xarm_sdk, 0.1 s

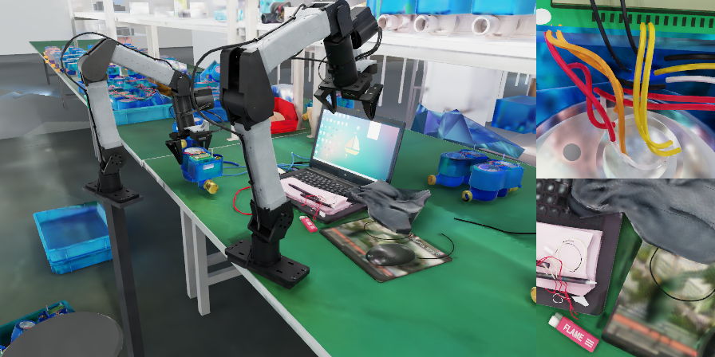R 270 -352 318, 47 0 -88, 0 -100 0, 98. L 217 173 99, -7 -29 -95, -99 14 3, 89. Camera -626 -832 544, 72 59 -37, 64 -77 0
right.set_servo_cartesian([269.6, -352.5, 317.9, -179.8, -28.2, 0.1])
right.set_gripper_position(850)
left.set_servo_cartesian([216.6, 172.8, 99.5, 178.4, -17.2, -97.5])
left.set_gripper_position(767)

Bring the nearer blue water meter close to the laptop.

right.set_servo_cartesian([269.6, -352.5, 318.0, -179.8, -28.2, 0.1])
left.set_servo_cartesian([209.6, 157.0, 109.2, 178.8, -22.8, -99.1])
left.set_gripper_position(413)
